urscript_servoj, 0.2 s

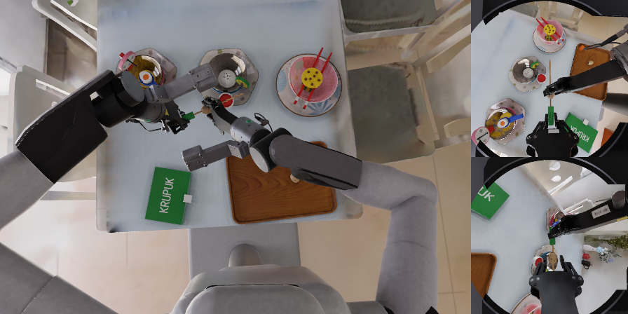R joints 49 28 -66 -111 -29 41 51, 452 77 191, 56 49 -67, 66 22 72, 33. L joints -107 50 116 -102 -64 51 -36, 435 142 191, 11 -29 -95, -94 -34 0, 15. Camera 201 25 1012, 15 -1 -99, -6 -100 0
servoj([0.8614, 0.4887, -1.1543, -1.9408, -0.5087, 0.7188, 0.8892]) # right
rq_move(135) # right
servoj([-1.8734, 0.8800, 2.0207, -1.7788, -1.1219, 0.8858, -0.6271]) # left
rq_move(201) # left

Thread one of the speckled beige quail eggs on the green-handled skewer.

servoj([0.8567, 0.4874, -1.1538, -1.9435, -0.5125, 0.7207, 0.8838]) # right
rq_move(127) # right
rq_move(255) # left
